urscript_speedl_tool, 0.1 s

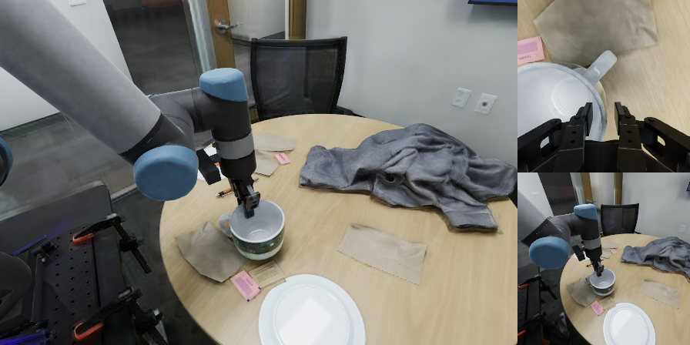R -64 448 427, 3 100 -5, -48 6 88, 26. Camera 524, -5 63 77, 100 8 0

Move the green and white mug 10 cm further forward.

speedl(in_tool([0.000, 0.000, 0.000, 0.00, 0.00, 0.00]), a=5)
rq_move(184)
